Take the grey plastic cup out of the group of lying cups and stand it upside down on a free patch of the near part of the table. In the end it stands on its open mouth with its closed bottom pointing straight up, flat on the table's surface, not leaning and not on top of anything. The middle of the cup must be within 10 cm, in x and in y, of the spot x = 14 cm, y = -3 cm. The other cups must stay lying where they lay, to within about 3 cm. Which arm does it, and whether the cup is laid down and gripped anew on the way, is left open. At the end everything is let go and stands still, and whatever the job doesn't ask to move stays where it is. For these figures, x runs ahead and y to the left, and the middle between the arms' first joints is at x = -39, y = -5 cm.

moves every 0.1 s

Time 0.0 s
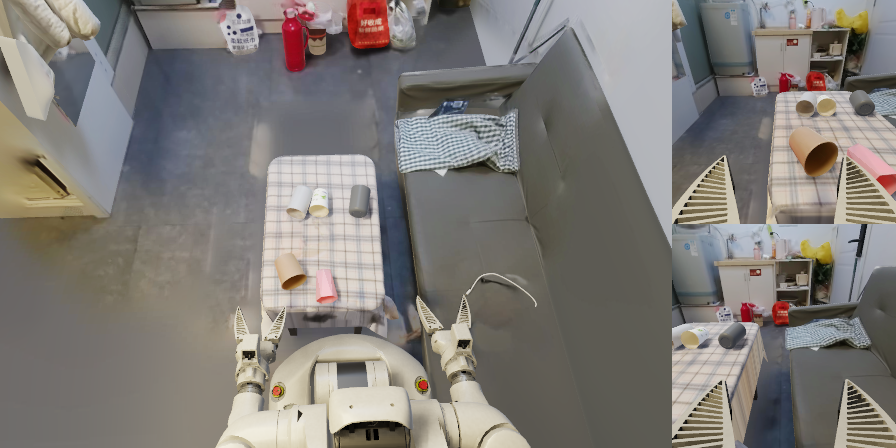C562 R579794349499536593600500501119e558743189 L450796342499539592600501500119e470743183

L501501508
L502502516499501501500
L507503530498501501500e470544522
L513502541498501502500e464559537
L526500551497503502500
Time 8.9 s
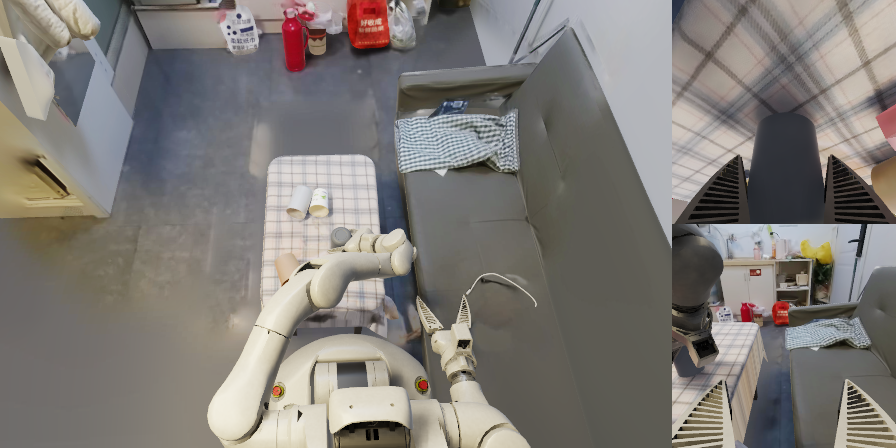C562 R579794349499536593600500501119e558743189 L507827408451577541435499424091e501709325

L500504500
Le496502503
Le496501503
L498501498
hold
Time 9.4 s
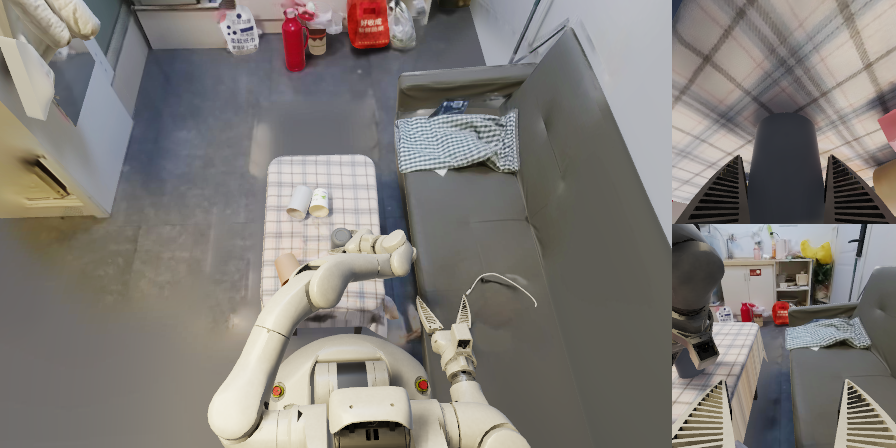C562 R579794349499536593600500501119e558743189 L507828408451577542434499425091e500710326

hold
hold
hold
hold
hold
L500499500500500500530
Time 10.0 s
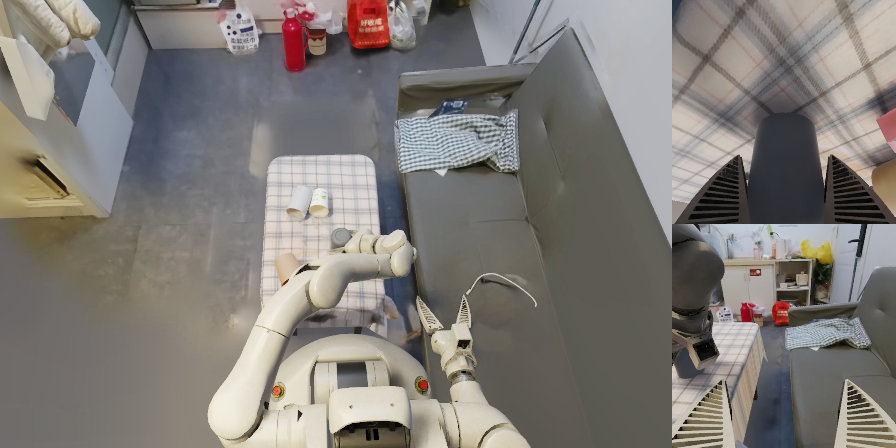C562 R579794349499536593600500501119e558743189 L507828408451577541434499425095e500710326

L501499500500500500530
L502497499500500500520
L503494498
L506488495
L508483493
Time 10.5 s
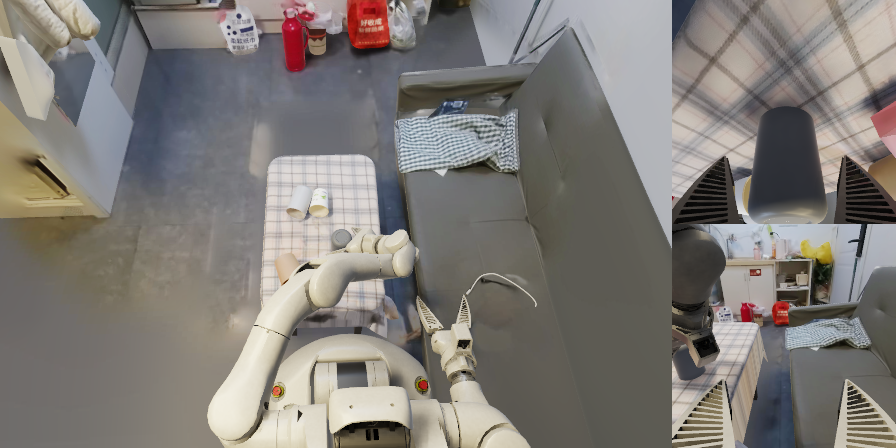C562 R579794349499536593600500501119e558743189 L509825407451577542434499425118e500707326

L509475492
L509468491
L507463493
L504462496
L502470499
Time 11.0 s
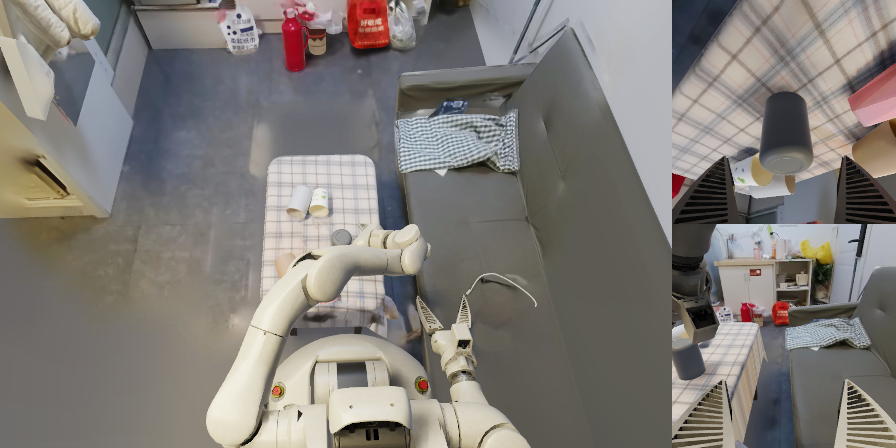C562 R579794349499536593600500501119e558743189 L513809403451577542434499425118e500695325

L501477500
L500488499
L499496499
L499501497
L500501497
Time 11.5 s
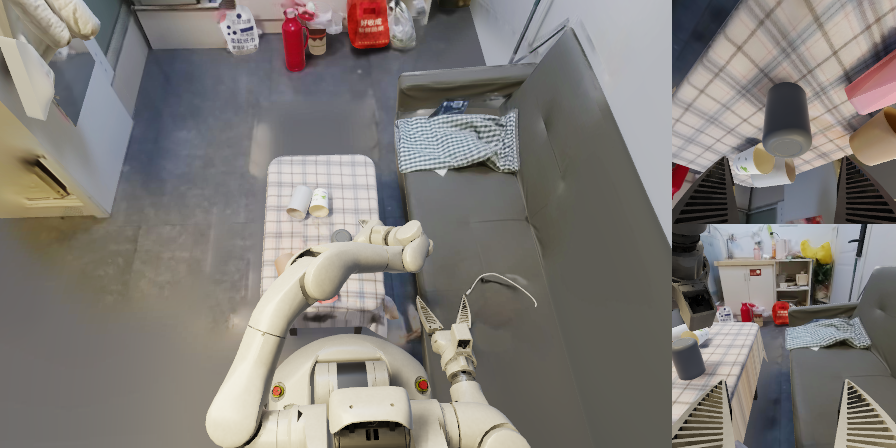C562 R579794349499536593600500501119e558743189 L513804404451577542434499425118e499691324

L500501498
hold
hold
hold
hold
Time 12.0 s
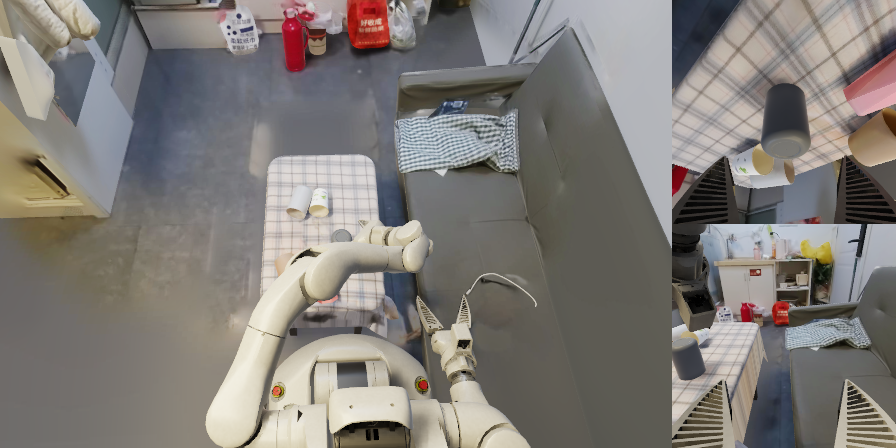C562 R579794349499536593600500501119e558743189 L513805403451577541434499425118e499691324

hold
hold
hold
hold
hold
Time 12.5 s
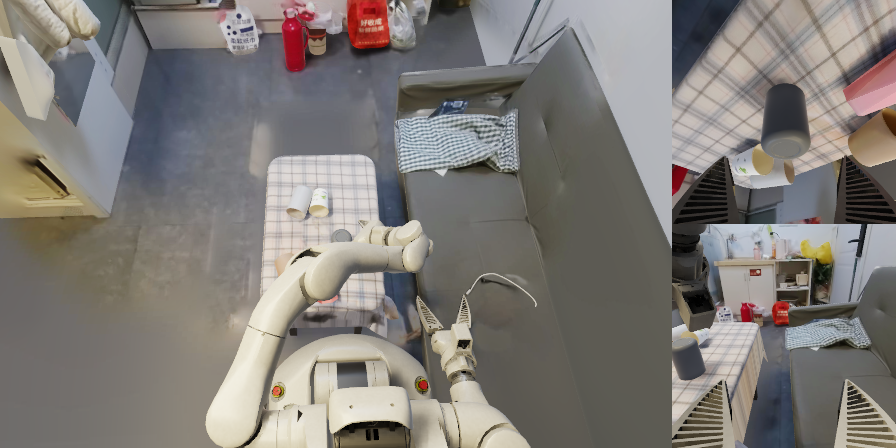C562 R579794349499536593600500501119e558743189 L513805403451577541434499425118e499691324

hold
hold
hold
hold
hold
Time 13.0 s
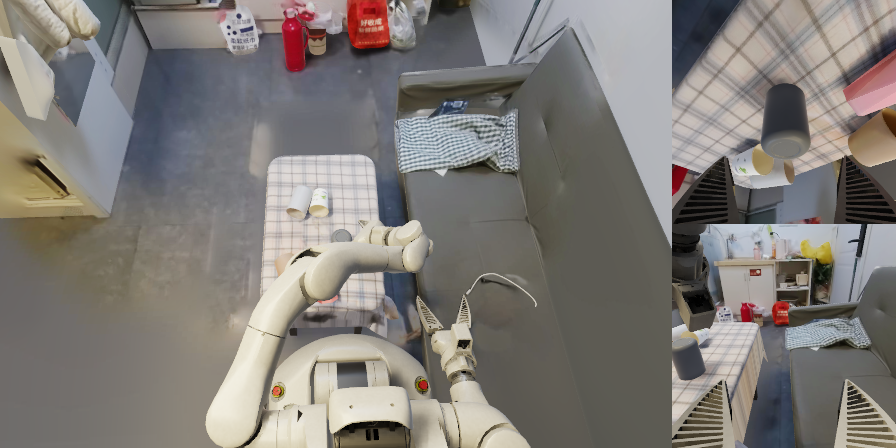C562 R579794349499536593600500501119e558743189 L513805403451577541434499425118e499691324

done
